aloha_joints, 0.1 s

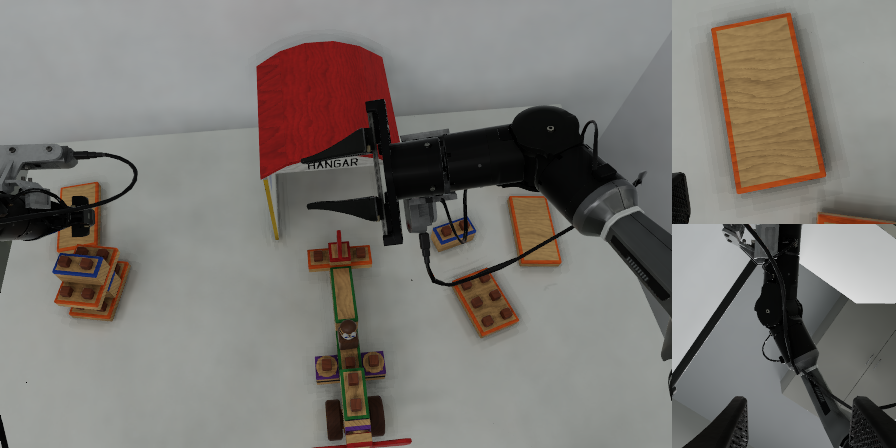R joints 14 100 -83 82 68 45, 344 18 325, 9 97 -21, -83 -4 -56, 44. L joints 16 111 -80 -20 35 36, 471 397 111, 51 -2 -86, -6 -100 -1, 92. Camera 31 36 772, 50 -6 -86, -11 -99 0
[0.280, 1.936, -1.405, -0.357, 0.611, 0.623, 0.98, 0.245, 1.751, -1.444, 1.431, 1.183, 0.792, 0.47]

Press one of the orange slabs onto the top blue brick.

[0.264, 2.045, -1.527, -0.295, 0.582, 0.481, 1.00, 0.245, 1.751, -1.444, 1.431, 1.183, 0.792, 0.48]
